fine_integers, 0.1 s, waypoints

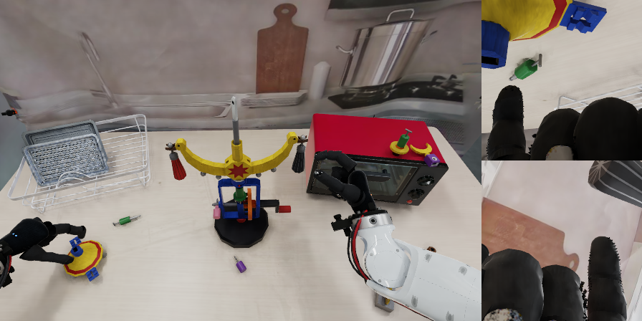R 495 -171 253, 20 85 48, -97 23 1, 33, tips -10 -133 194, -2 -178 190, -4 -127 90, 6 -125 86, 10 -127 69. L 397 431 80, -3 -51 -86, 100 -5 0, 43, tips -36 132 191, -28 181 186, -11 134 94, -1 132 80, 10 126 67. Camera 95 -10 697, 69 2 -72, 0 -100 -3
49495,-17135,25254,-7050,9032,12108,3262,-1045,-13278,19430,-215,-17832,19032,-374,-12697,9027,642,-12533,8587,1033,-12659,6943,39659,43139,7993,19691,18788,-5480,4292,-3554,13190,19122,-2825,18121,18601,-1100,13397,9443,-128,13172,7957,991,12555,6699

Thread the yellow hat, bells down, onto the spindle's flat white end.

49457,-17170,25284,-6926,9022,12080,3436,-1012,-13283,19425,-187,-17793,19013,-384,-12699,9018,633,-12535,8578,1033,-12659,6943,39651,43016,7225,19609,18935,-5511,4181,-3557,13179,19125,-2830,18126,18602,-1100,13397,9442,-143,13181,7939,990,12556,6698
